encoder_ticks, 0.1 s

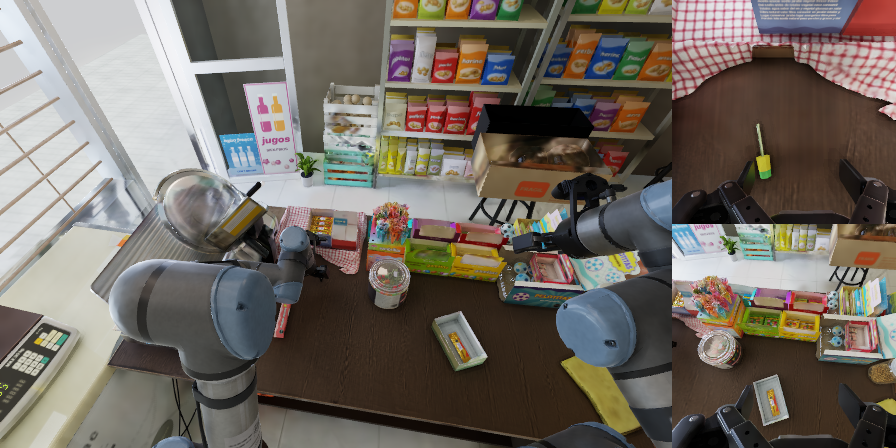R joints -71 -52 -112 -77 83 16, 371 -393 425, 49 3 -87, 0 -100 -3, 88. L joints -97 -114 -117 -25 91 -1, 566 137 23, 26 -2 -97, -10 -99 0, 87. Camera -68 0 957, 69 4 -72, 3 -100 -2
1235,1453,773,1175,2987,2233,88,946,756,719,1767,3078,2034,87

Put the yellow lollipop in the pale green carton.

1235,1453,773,1175,2987,2233,88,974,786,721,1735,3070,2062,48
